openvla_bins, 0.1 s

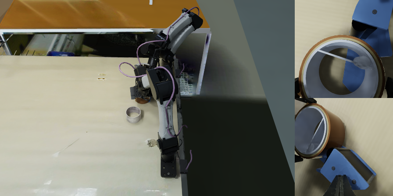R 3 -105 1540, -26 95 16, -35 -25 90, 0. L -25 -20 1478, -6 22 97, 99 -11 9, 89. Camera 1099, 0 -70 -72

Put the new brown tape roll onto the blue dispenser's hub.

130 115 123 128 129 127 0 129 124 117 127 128 128 255
